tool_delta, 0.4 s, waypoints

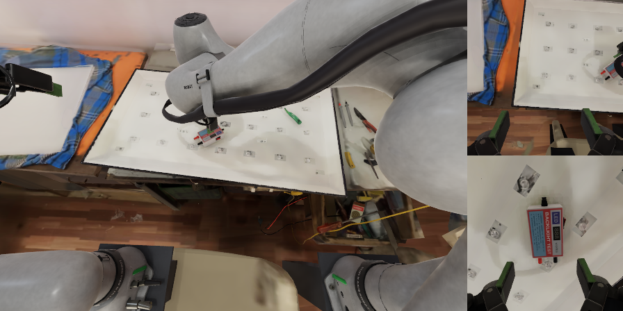R -115 580 411, -6 100 -5, 52 -1 -85, 80. L -404 295 294, -1 87 49, 100 2 -2, 91. Camera 706, -2 90 44, 100 2 0

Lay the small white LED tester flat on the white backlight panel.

R502504499500500499501
